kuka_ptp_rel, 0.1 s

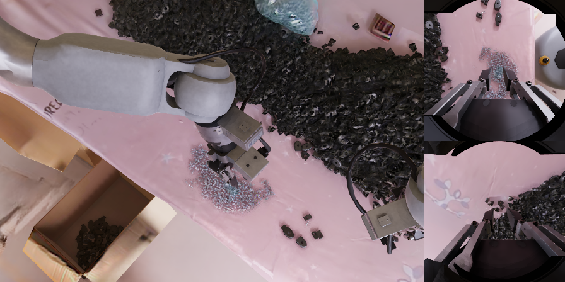R joints 28 42 -82 79 -17 17 -57, 590 -311 80, 24 -3 -97, 58 81 11, 30. L joints -14 -66 64 -82 -24 38 54, 489 -21 60, -2 -30 -95, -99 14 -3, 27. Camera 189 -161 953, 35 24 -91, 57 -82 0

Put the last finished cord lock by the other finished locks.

R: GRIP(30.6)
L: PTP_REL {A1 -0.06, A2 -4.14, A3 0.47, A4 2.61, A5 0.27, A6 0.00, A7 0.60}
L: GRIP(28.3)
